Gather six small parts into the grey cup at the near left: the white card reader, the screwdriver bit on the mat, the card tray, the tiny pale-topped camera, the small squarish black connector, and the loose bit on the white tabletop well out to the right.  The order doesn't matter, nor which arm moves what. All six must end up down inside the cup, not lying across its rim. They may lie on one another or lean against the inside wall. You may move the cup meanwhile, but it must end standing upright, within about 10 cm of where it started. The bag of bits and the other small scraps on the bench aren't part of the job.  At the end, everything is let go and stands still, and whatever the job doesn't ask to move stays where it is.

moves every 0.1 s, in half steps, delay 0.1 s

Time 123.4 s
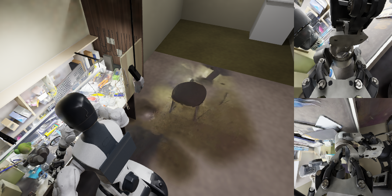C549 R333810360454579458566498425007e395778457 L328811361446509584574552542059e404773248

R500500500500500500507
hold
hold
hold
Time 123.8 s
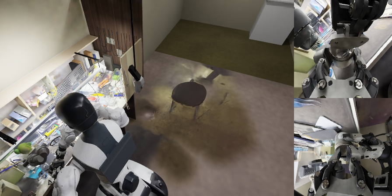C549 R332810360454579458566498425015e395779457 L328811361446509584574552542059e404773248

hold
hold
R509486506
R518470512
R519468557502508499506
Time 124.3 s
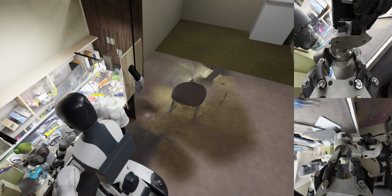C549 R334809360455579458566498425015e396778458 L328811361446509584574552542059e404773248

R517476600503514498506
R513486624503518498511 L500500493506500494490
R512490625502518499508 L500500483510500486490
R509494595502514499507 L501504466514500474490
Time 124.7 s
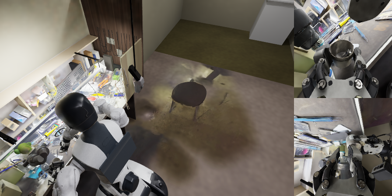C549 R337805379453580464559499419024e403776468 L328811360447508584576548543059e405772248

R506498563501510497500 L500506454517500464490
R505498528 L499508448519500461490
R501500512 L500508447519500461490
L501508458514498471490
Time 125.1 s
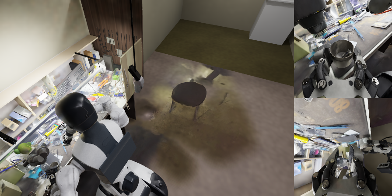C549 R338804390451581467554498416029e410776475 L329811352450509586586520548059e408767247

L499506469508498480490
L499504484503500491490
L498502494
hold
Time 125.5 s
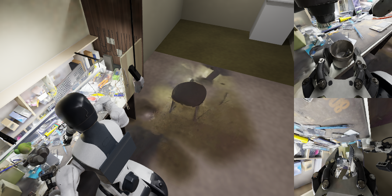C549 R338804390452581467554498416029e410776475 L329812347451510586587507549059e410763247

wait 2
L494502487502494499490
L486502476502486496490
L471504450503472493490
L460504433504462492490
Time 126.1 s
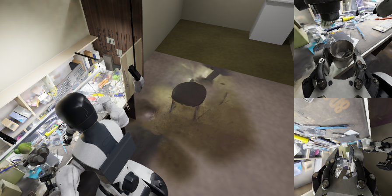C549 R338804390452581467554498416029e411776475 L327812344445510583583506555059e412763247

L453508423507458493490
L450510423507460493490
L458520441504472495490
L467524465500486500490
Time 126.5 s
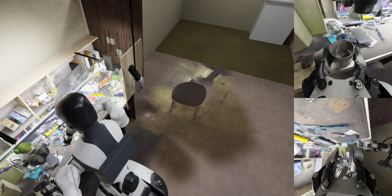C549 R338804390452581467554498416029e411776475 L318814329425511566566499575059e420764251

L481522486501494502490
L491516497
L498508501
hold
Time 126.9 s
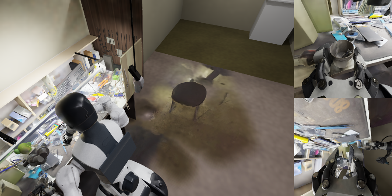C549 R338804390452581467554498416029e411776475 L315818326422510562562499578059e420768251

hold
hold
L498502501500500500515
L498502501500500500515
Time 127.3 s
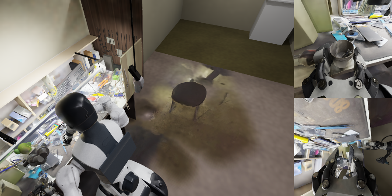C549 R338804390452581467554498416029e411776475 L315818326422510562562499578060e420768251

L500500500500500500512
hold
hold
hold
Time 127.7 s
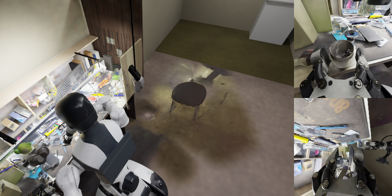C549 R338804390452581467554498416029e411776475 L315818326422510562562499578073e420767251

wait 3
L514494488
L528488477
L541456468489516488500
L547426466479532480500
L534426475478532486500
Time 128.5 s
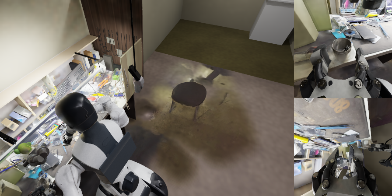C549 R338804390452581467554498416029e411776475 L321813322428516568568497573073e423757251

L521450481483522490500
L508476490491510494500
L502492496
hold
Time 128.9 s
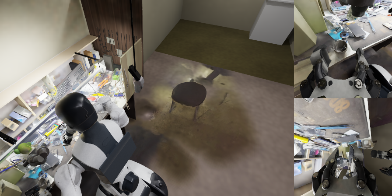C549 R338804390452581467554498416029e411776475 L324804318439528574577499564073e424741251

hold
hold
hold
hold
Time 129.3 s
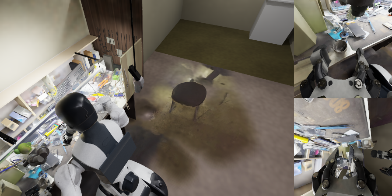C549 R338804390452581467554498416029e411776475 L325804319439528574577499564073e424740251

hold
hold
hold
hold
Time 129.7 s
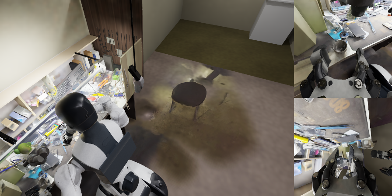C549 R338804390452581467554498416029e411776475 L325804319439528574577499564073e424740251

hold
hold
hold
hold
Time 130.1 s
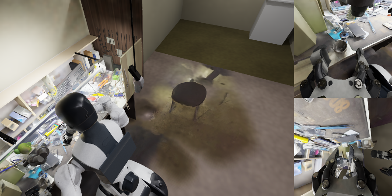C549 R338804390452581467554498416029e411776475 L325804319439528574577499564073e424740251

done
